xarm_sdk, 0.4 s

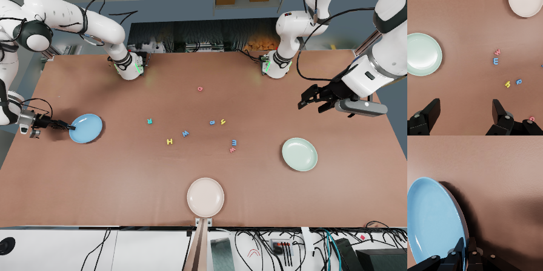R 444 -831 24, -1 60 -80, 2 -80 -60, 8. L 548 390 438, -2 -17 -99, -11 -98 17, 73. Camera 828 32 935, -34 -3 -94, 0 100 -3
right.set_servo_cartesian([444.2, -830.6, 24.4, -143.0, -0.5, 1.2])
right.set_gripper_position(81)
left.set_servo_cartesian([547.6, 390.1, 438.5, 170.1, 0.1, -6.4])
left.set_gripper_position(701)

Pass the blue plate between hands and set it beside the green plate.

right.set_servo_cartesian([444.0, -768.7, 96.5, -142.9, 0.0, 0.8])
right.set_gripper_position(3)
left.set_servo_cartesian([534.9, 348.1, 414.7, 165.1, -0.5, -4.9])
left.set_gripper_position(629)
